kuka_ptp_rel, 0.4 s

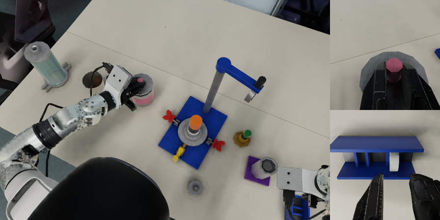R joints -73 -66 62 41 -10 -19 78, 321 -302 71, 3 -10 -99, 95 32 0, 26. L joints -15 60 -9 -18 -59 23 11, 354 204 98, 92 -21 -34, -23 -97 0, 15. Camera 92 -37 697, 34 21 -92, 52 -85 0

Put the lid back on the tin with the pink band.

R: PTP_REL {A1 0.56, A2 0.84, A3 0.20, A4 0.85, A5 -0.46, A6 -0.15, A7 -1.03}
R: GRIP(26.2)
L: PTP_REL {A1 -0.03, A2 -0.44, A3 -0.38, A4 0.56, A5 0.64, A6 -0.37, A7 -0.34}
L: GRIP(8.2)
